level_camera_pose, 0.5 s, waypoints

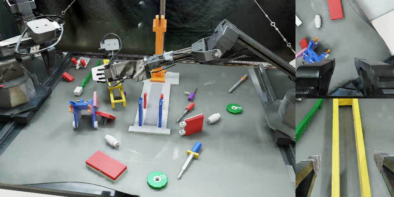R -135 534 950, -18 50 85, 98 0 21, 66. L -266 359 628, 17 97 -17, -70 0 -71, 33. Camera 587, 0 56 83, 100 0 0
R466633488482550585598500521066 L433590407517597483430500429033

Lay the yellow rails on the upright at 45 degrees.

R467640488482550585598500521067 L433590407517597483430500429034
